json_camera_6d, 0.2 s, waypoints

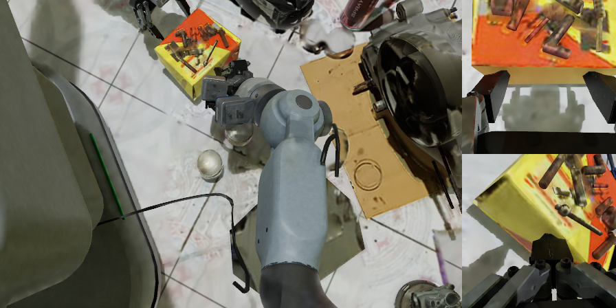R -29 -174 964, -41 -43 80, 6 -89 -45, 0. L -110 -255 977, 44 55 71, -69 71 -12, 70. Camera 1018, 0 -16 -99
{"right": {"position": [-0.029, -0.174, 0.964], "rotation": [-0.910, 0.132, -0.394, 0.064, -0.892, -0.446], "gripper": 0.000}, "left": {"position": [-0.110, -0.255, 0.977], "rotation": [0.573, 0.442, -0.690, -0.694, 0.709, -0.123], "gripper": 0.070}}

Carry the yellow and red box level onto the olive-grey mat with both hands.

{"right": {"position": [-0.043, -0.190, 0.937], "rotation": [-0.899, 0.147, -0.413, 0.075, -0.877, -0.475], "gripper": 0.000}, "left": {"position": [-0.094, -0.247, 0.950], "rotation": [0.549, 0.433, -0.715, -0.705, 0.700, -0.118], "gripper": 0.070}}
